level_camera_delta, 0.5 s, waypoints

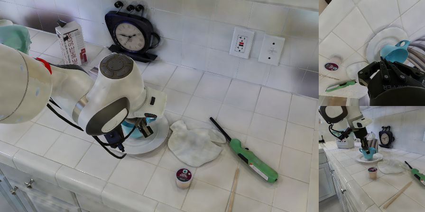R -57 725 624, 9 94 32, -53 -23 82, 5. Camera 801, 0 71 70, 100 0 0

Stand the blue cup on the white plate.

R502513507502499499495
